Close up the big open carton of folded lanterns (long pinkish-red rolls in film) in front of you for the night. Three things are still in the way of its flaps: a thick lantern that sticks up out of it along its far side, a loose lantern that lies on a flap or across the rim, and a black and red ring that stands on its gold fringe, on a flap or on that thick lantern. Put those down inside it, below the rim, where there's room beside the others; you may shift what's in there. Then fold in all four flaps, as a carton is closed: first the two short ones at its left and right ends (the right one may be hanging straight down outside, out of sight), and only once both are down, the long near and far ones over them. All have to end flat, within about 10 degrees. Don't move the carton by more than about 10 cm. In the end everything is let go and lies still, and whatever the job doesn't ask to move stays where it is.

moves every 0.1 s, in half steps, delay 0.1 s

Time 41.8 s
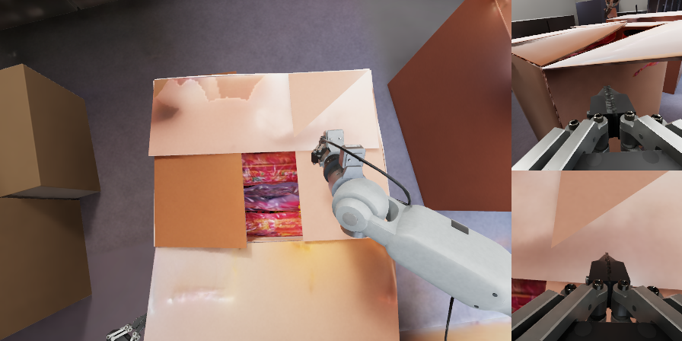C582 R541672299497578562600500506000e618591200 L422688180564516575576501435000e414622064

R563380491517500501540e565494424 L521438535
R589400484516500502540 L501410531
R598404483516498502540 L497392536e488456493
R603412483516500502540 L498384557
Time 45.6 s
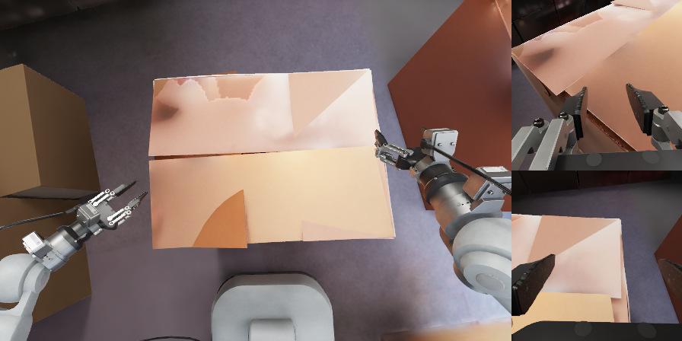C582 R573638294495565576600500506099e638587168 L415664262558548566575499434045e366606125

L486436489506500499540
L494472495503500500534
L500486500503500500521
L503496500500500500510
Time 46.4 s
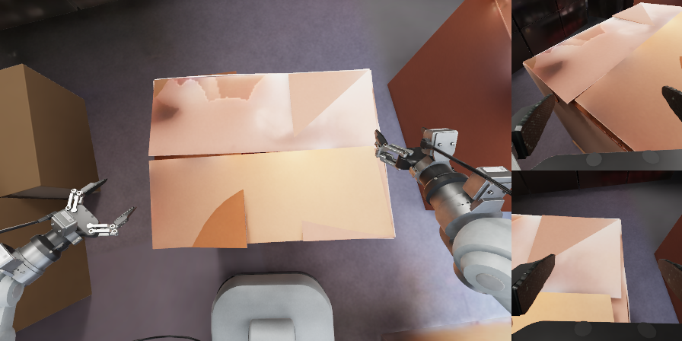C582 R573638294495565576600500506099e638587168 L412654260558546567575500434100e368612118

hold
hold
hold
hold
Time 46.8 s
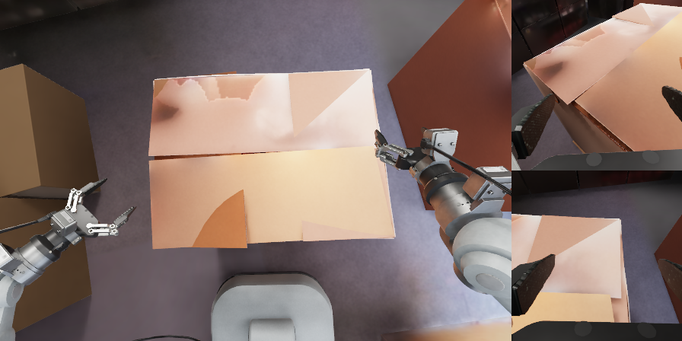C582 R573638294495565576600500506099e638587168 L412653260558546567575500434100e368612118

hold
hold
hold
hold
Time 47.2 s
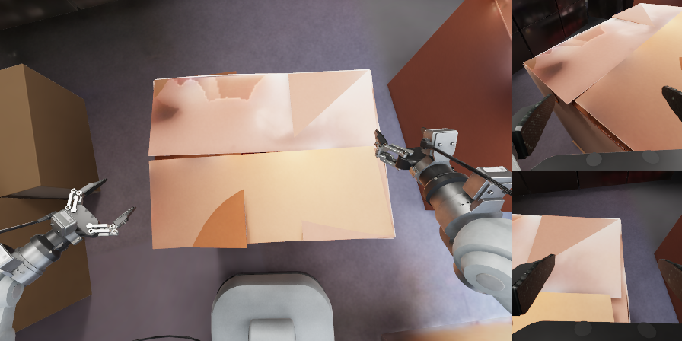C582 R573638294495565576600500506099e638587168 L412654260558546567575500434100e368612118

hold
hold
hold
hold
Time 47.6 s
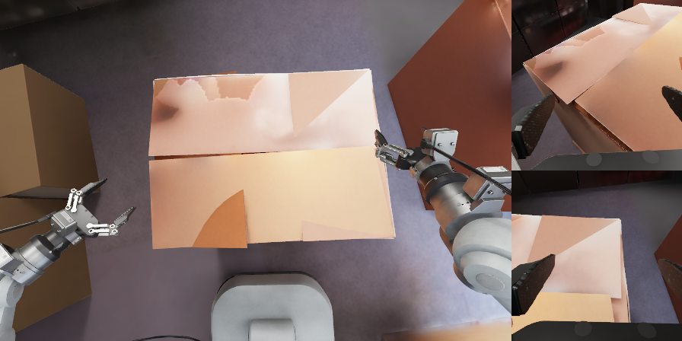C582 R573638294495565576600500506099e638587168 L412654260558546567575500434100e368612118

done
